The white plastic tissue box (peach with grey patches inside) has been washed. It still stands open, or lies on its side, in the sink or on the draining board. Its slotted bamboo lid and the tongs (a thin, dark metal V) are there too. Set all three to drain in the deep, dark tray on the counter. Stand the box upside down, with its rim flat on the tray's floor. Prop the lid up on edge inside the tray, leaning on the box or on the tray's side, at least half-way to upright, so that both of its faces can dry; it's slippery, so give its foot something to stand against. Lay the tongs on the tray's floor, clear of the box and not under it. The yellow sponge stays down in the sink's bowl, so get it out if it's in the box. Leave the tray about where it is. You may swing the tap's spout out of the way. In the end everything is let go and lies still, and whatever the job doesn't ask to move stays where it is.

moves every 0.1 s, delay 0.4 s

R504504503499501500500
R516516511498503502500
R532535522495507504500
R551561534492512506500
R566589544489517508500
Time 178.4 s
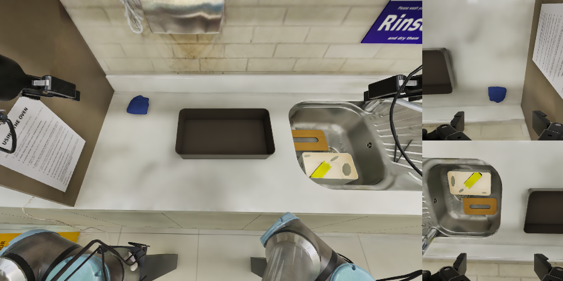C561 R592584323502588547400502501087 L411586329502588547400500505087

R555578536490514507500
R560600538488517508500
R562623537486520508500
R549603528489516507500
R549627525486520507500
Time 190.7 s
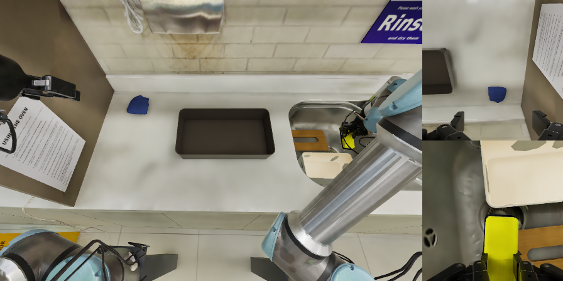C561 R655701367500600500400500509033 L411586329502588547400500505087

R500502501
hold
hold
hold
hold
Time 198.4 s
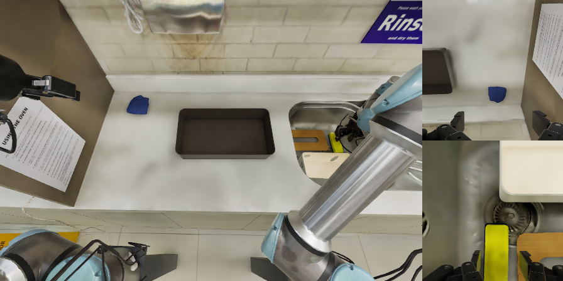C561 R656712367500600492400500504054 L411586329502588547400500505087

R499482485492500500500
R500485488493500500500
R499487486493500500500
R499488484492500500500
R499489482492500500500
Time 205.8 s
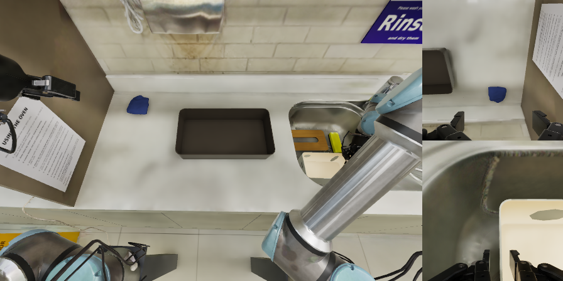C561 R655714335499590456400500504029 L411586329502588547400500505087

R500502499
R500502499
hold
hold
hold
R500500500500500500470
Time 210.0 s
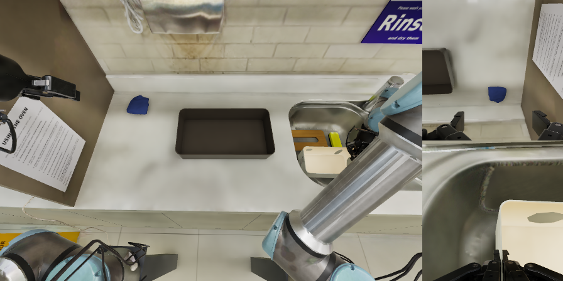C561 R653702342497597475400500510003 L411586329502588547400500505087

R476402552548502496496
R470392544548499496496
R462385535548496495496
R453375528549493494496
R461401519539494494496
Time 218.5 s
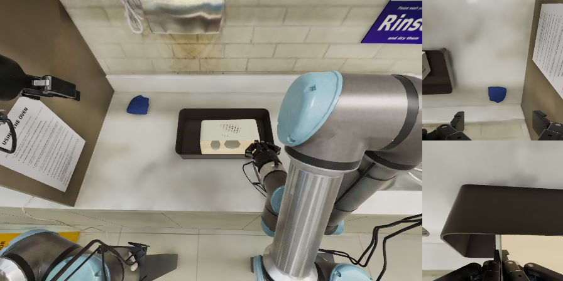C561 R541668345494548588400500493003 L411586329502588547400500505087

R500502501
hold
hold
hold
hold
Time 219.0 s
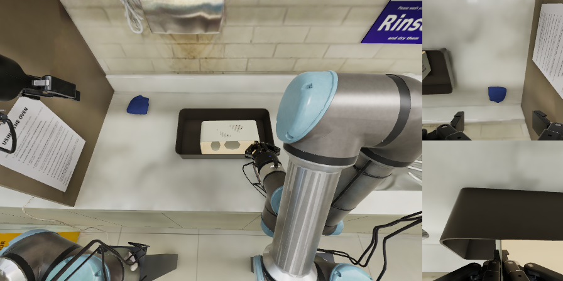C561 R541669345494548588400500493003 L411586329502588547400500505087

L502501501499499499500
L506505503497498498500
L513512505493495495500
L522520509488491491500
L531528512483487488500
L539536514477482485500
L546543516472477483500
L552550516467472482500
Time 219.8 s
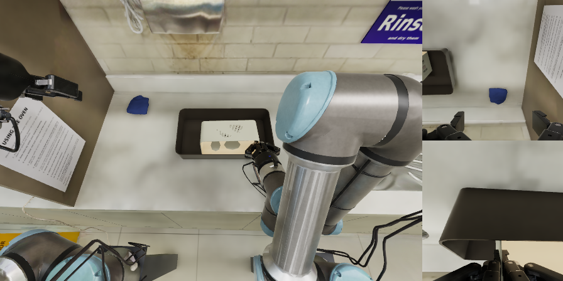C561 R541669345494548588400500493003 L413588330503590544400503502087

L557555517462468482500
L561559516458463483500
L563561516455459484500
L565563516452456487500
L565564516449453490500
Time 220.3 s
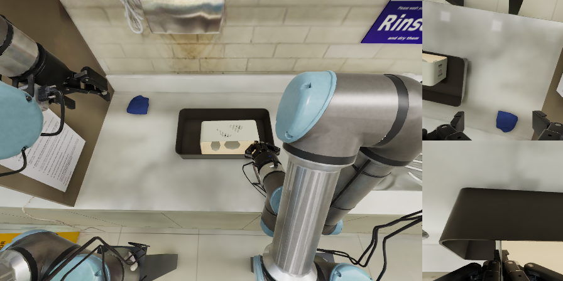C561 R541669345494548588400500493003 L426600334512597520404517478087

L564564516447452494500
L562563516445451497500
L560562517445452501500
L556560518446453504500
L552557519447456506500
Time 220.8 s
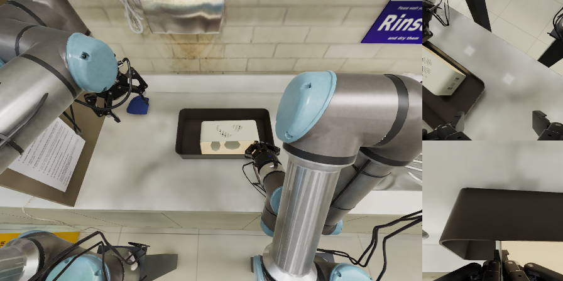C561 R541669345494548588400500493003 L445619339527594480426507433087

L547554519450459508500
L542551519453463509500
L536546518458468509500
L530540516463473508500
L524533514470479507500
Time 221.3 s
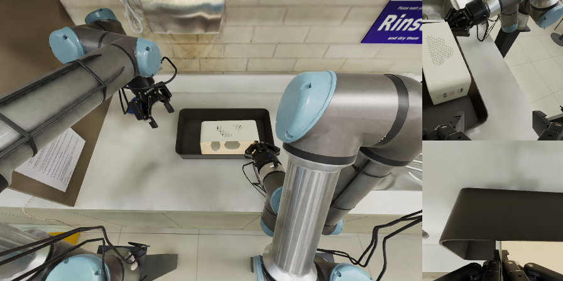C561 R541669345494548588400500493003 L462637344543574449466460415087

L517524511478485505500
L511516507486490504500
L506509504492494502500
L503505503496497501500
L501503502
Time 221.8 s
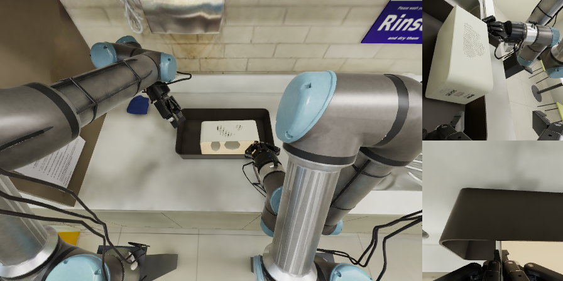C561 R541669345494548588400500493003 L472649348555556437495428431087

hold
hold
hold
R500500500500500500520 L500500500500500500460
R500500500500500500520 L500500500500500500460
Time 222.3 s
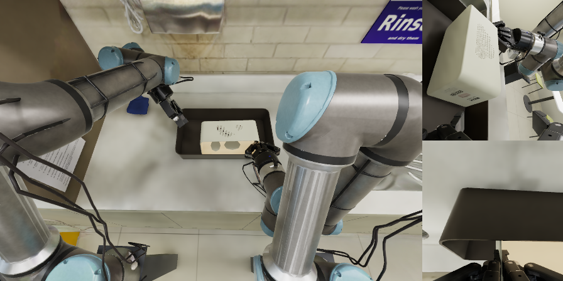C561 R541669345494548588400500493003 L474652349557552436499423436087

R500500500500500500520 L501501500500500500460
R500500500500500500520 L502502501
R500500499499500500512 L504504502500500500460
R500499498 L505506503500500500460
R501498494496500500500 L506507504500500500473
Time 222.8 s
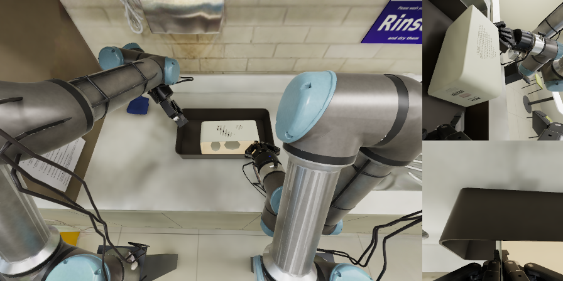C561 R541669345494548588400500493012 L474652350557552436499423436079

R501498491495500500500 L507508504500500500477
R501496487492500500500 L508508504500500500480
R501495484490500500500 L508509504500500500492
R502494481488500500500 L508509504
R502493479487500500500 L508509504
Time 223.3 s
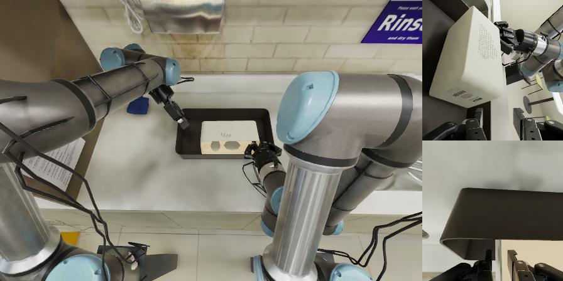C561 R541668344494550587400500493023 L475654351557552436500423437028

R503493478487500500500 L508509504
R503493478486501501500 L508509504
R506493480486503501500 L508509504
R508494482485506501500 L507508504
R513494486485510501500 L507508504
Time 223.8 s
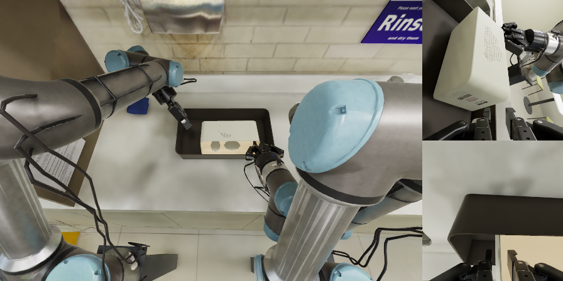C561 R541667340494559581400499493023 L477656352557552436500423437024

R516495490484514501500 L507508504
R519494494483517501500 L508508504
R522494496483519501500 L508509504
R522494497483521501500 L507508503
R522494498482521501500 L506507503
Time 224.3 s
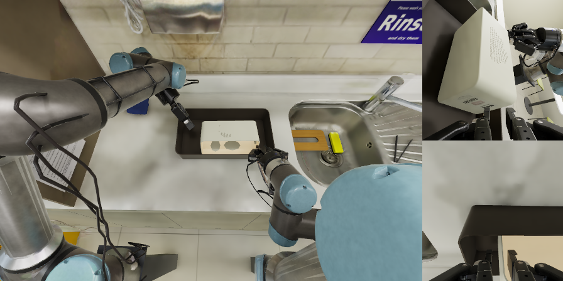C561 R544665334499572570400497501023 L479659353557552436500423437024

R520495501482522501500 L505505502
R517496503482523501500 L504504501
R513496506481524501500 L503502501
R509497508481524501500 L502501500
R505497510480525501500 L502501500
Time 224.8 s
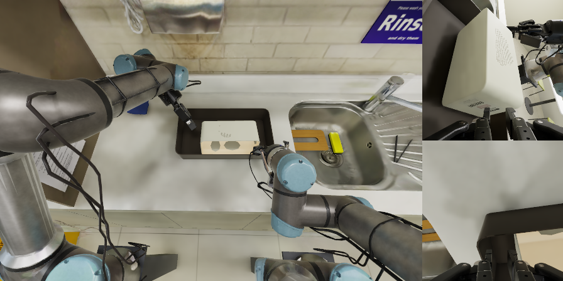C561 R551664333511583554403498523023 L481661354557552436500423437024

R503498511479525501500
R501499512479525501500
R500499512479526501500
R500499513479526501500
R500499513479526501500
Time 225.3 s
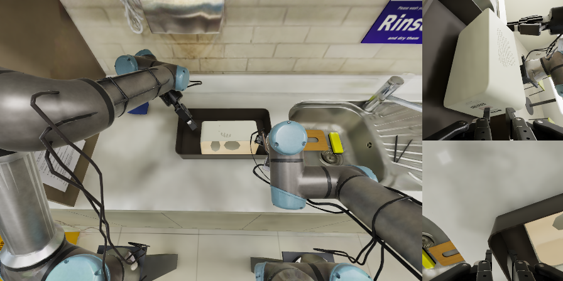C561 R554663335520592535411502545023 L481662354557552436500423437024

R500499513479526501500
R499499513479525501500
R499499513479525501500
R498500514479526501500
R498500514479526501500
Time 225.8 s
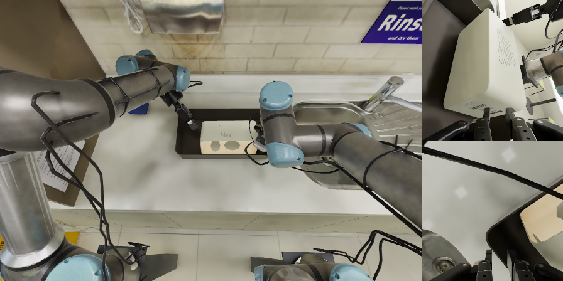C561 R554663339524597508425513565023 L481662354557552436499423437024

R497500514479526501500
R495499514479526501500
R494499514479526501500
R494499514479525501500
R493499513479525501500
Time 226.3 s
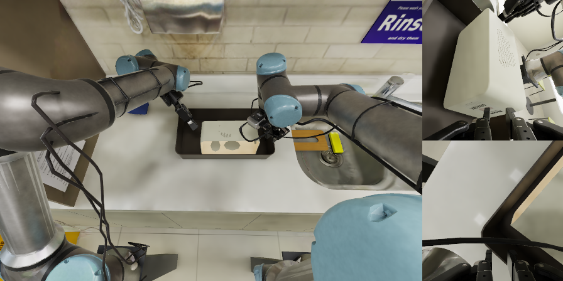C561 R553662343521596480445528578023 L481662354557552436499423437024

R495500511483520501500
R495500510485518501500
R495500510486517501500
R495500509487516501500
R495500509487516500500
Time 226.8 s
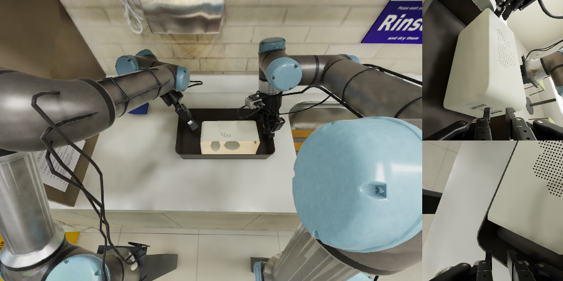C561 R551662347511589456465545582023 L481662354557552436499423437024

R496500509488515500500
R496500508488514500500
R496501508489513501500
R497501506492510501500
R497501506493509501500
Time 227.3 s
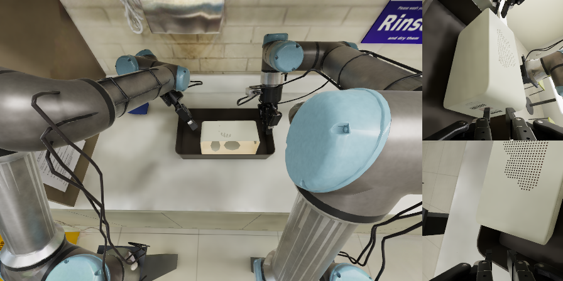C561 R550661349502582443479556580023 L481662354557552436500423437024

R498501505493508500500
R498501505493508500500
R498501505494507500500
R498501505494507500500
R498501505494507500500
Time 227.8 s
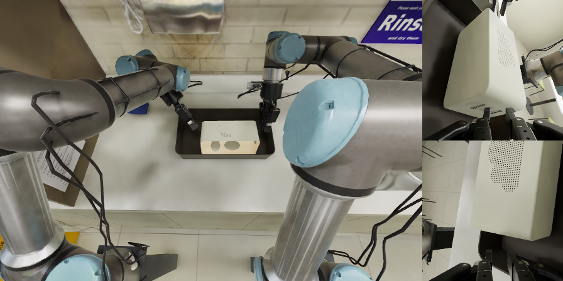C561 R549661351494576435488564576023 L481662354557552436500423437024

R498501504495506501500
R498501504495506501500
R498501504495506501500
R498501504495507500500
R499501504495507500500
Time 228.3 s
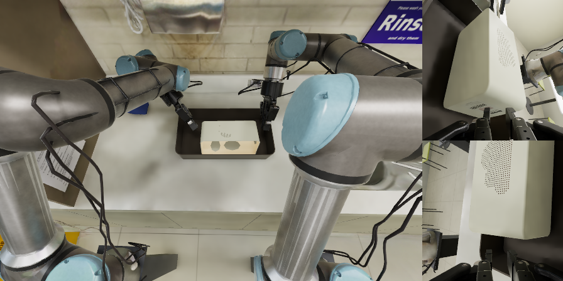C561 R548661353489572431493568573023 L481662354557552436500423437024

R499502504495506500500
R499502504495506500500
R499502504495506500500
R499502503496504500500
R499502503497503500500
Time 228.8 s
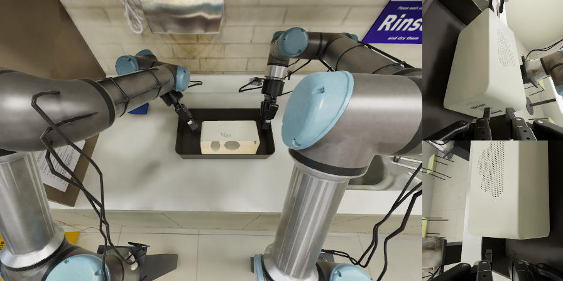C561 R548661353484568429497572570023 L481662354557552436500423437024

R499502502
R500501502
R500501501
hold
hold
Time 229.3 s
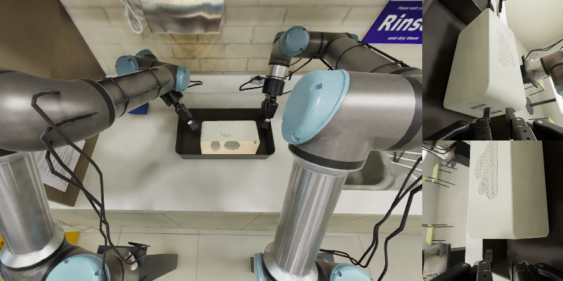C561 R547661354481566427500574567023 L481662354557552436500423437024

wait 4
R500502500 L500501500
R499503500 L501503500
R498507500 L501507500
R497510499 L502510500
R496514499 L503514499
R495516498 L504516499
R494516498 L505517499
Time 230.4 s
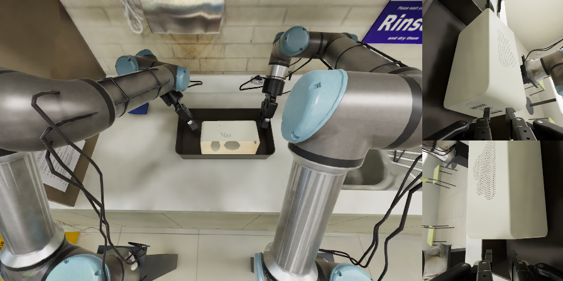C561 R547661355480565427501575566023 L481662354557552436499423436024

R494516498 L506517499
R493512499 L507514499
R492509499 L508510499
R491506499 L508507499
R491504499 L509504499
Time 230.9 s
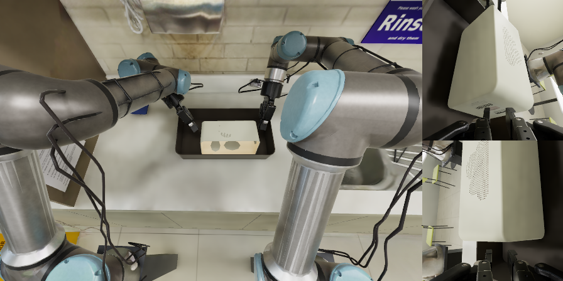C561 R546666355480565427501575566023 L482666354557552436499423436024

R492502499 L508503500
R493502499 L507502500
R495501499 L505501500
R496501499 L503501500
R497499499 L503499500
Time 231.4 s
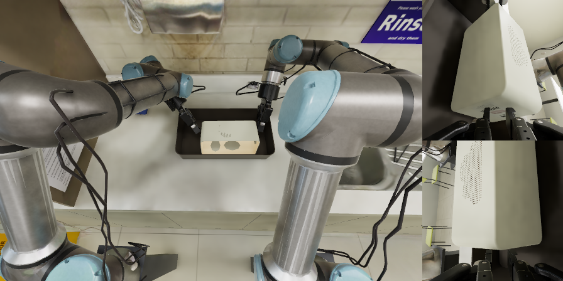C561 R544668355480565427501575566023 L484668354557552436500423436024

R497498499 L503498500
R497495500503500500500 L503495501503500500500
R497491500505500500500 L503491501506500500500
R498487502511500500500 L504487503512500500500
R499484503516500501500 L504484504516500500500
R499483504521500501500 L505483505521500499500
R500482504524500501500 L506482506524500499500
R500483504527500501500 L506483506527500499500
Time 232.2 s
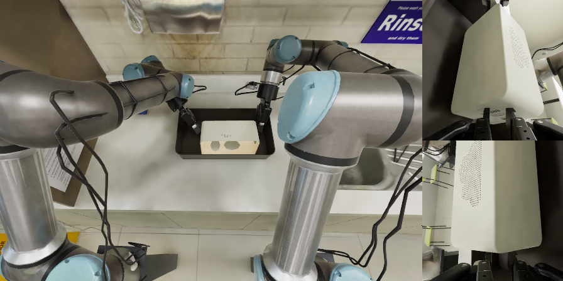C561 R544667355481567428501573568024 L485668355557554438500425434024

R500484505528500500500 L506484506528500499500
R500486505529500500500 L506486506529500500500
R500488505529500500500 L506488506529500500500
R500490505529500501500 L506489506529500500500
R500491504529500501500 L506491506529500499500
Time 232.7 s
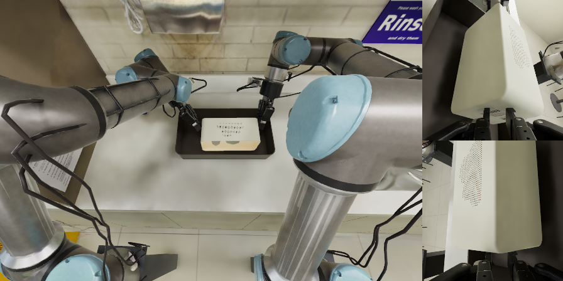C561 R544662356481582446501555583024 L486663356557567452500442419024

R500493504529500501500 L506493506529500499500
R500495503529500501500 L506494505529500499500
R500497503529500501500 L506496505529500499500
R500499502529500500500 L505497504528500499500
R500500502529500500500 L505499503528500499500
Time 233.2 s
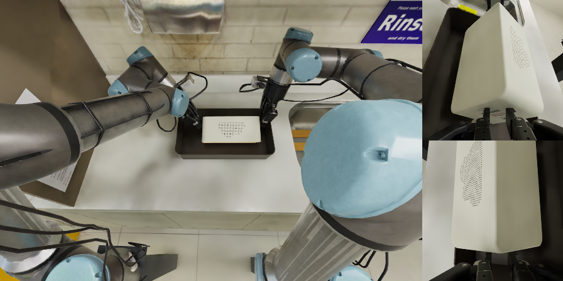C561 R545660358481594473501528596024 L487661358557578474500469405024

R500501501529500500500 L505500503528500499500
R499503501529500500500 L505502502529501499500
R499505500529500501500 L505503502529501499500
R499506500528499501500 L505504501529501500500
R499508499528499501500 L505505501529500500500
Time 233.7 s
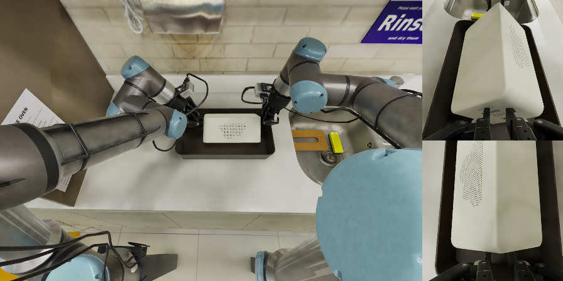C561 R546660359482598502501498600024 L487661360557582498500498400024

R499509499529499501500 L504507500529500500500
R499510498529499500500 L504509500529500499500
R498512498529500500500 L504512499529501499500
R498513497529500500500 L504513498529501499500
R498515497527500500500 L503514498527501499500
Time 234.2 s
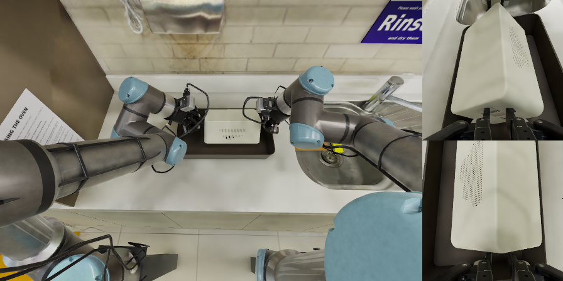C561 R547662360482592534501466594024 L488663361557578525500531405024

R498515496526499501500 L503514498526501500500
R497515496521499501500 L503513498521501500500
R497514496517499501500 L503513498517501500500
R497512497511499500500 L503512498511500500500
R497511498507499500500 L503511498507500499500
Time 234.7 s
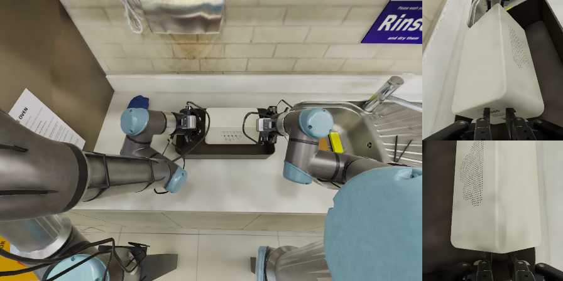C561 R548667360482578559501440580024 L489667361558567547500557418024

R497508498503499500500 L503508498503500499500
R497507498 L503506498
R497504498 L503504499
R497503499 L503502499
R498501499 L501501499
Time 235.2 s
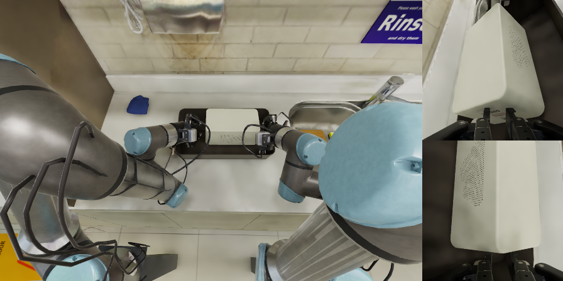C561 R548670359482571568501431572024 L489671361557561554500566425024

R499501499 L500500499
R502499498 L497498498
R505497498 L494496498
R507493497 L491492497
R509488496 L489489497
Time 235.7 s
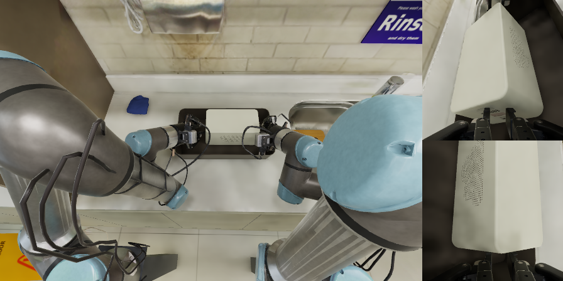C561 R548671359482571568500431572024 L489671361558561555500567425024

R509485495 L488486496
R509482494 L488483496
R509481493 L487482495
R509480493 L487481495
R508480493 L488481495
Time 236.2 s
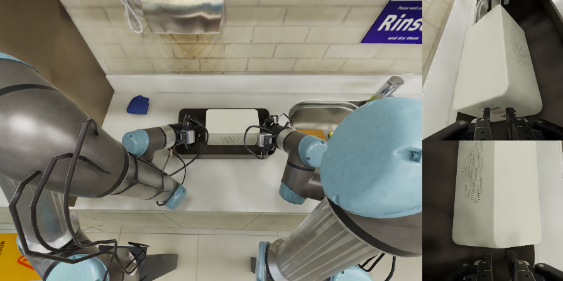C561 R549669358482571568500431572023 L487670360558561554500567425024

R508480493 L488482495
R506483494 L490485496
R505486495 L492488496
R503491496 L494492497
R502495497 L497495498
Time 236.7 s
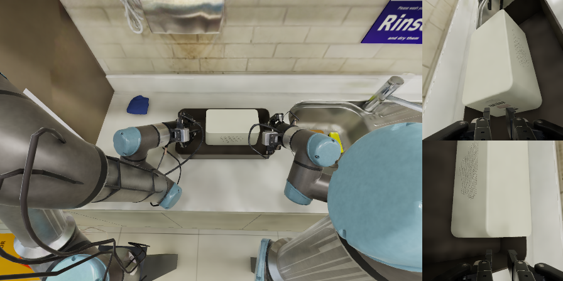C561 R552663356482571568500431572023 L483664358558561554500567425024

R501497498 L498497499
R500498499 L499498500
hold
hold
hold
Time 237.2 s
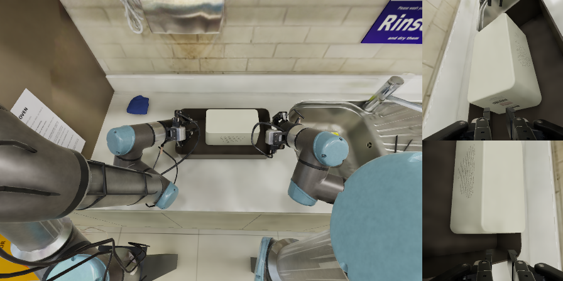C561 R553660356482571568500431572023 L481661358558561554500567425024

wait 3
L500499501501501501500
L499498503502501502500
L497494506503502505500
L494491510504503507500
L491486514506504511500
L488481517507506514500
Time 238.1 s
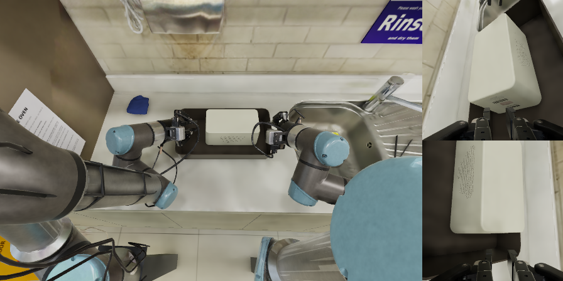C561 R553660355482571568500431572023 L481661358558561554499567426024

L484475520508508517500
L480470521509509520500
L476464521510511522500
L471458520510512524500
L467452518510514526500
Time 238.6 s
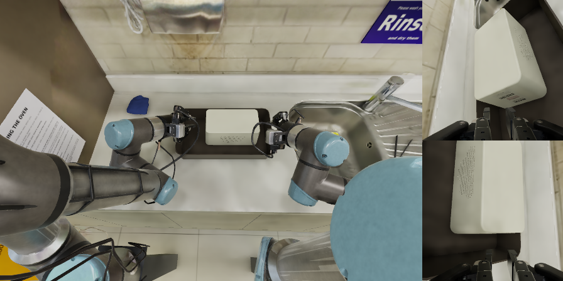C561 R553660355481571568500431572023 L478656362553564555487571430024

L462447514510515528500
L456442509510516530500
L451438503509517531500
L447434496509519532500
L443432488507520532500
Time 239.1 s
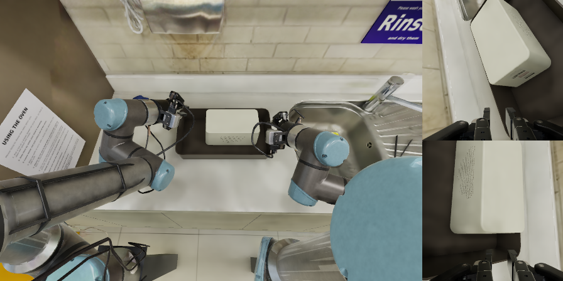C561 R553660355481571568500431572023 L471645368545570556463571440024

L439430480506521533500
L436430472505521532500
L434431464504522532500
L433433457503522531500
L433436451501522530500
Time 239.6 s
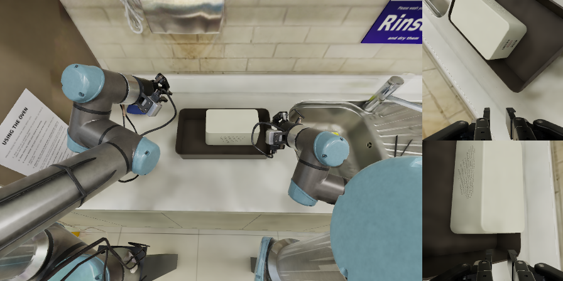C561 R553660355481571568500431572023 L456626368531577555432559457024

L434439446500521528500
L437444443499521526500
L440449441499520524500
L444455441498518522500
L449461443498517520500
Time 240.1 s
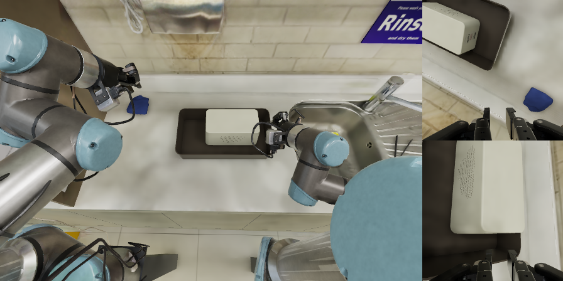C561 R553660355481571568500431572023 L436606356517583553409534477024

L455467447498515517500
L462474453498513515500
L470480462498510512500
L479486472498507508500
L486491482499504505500
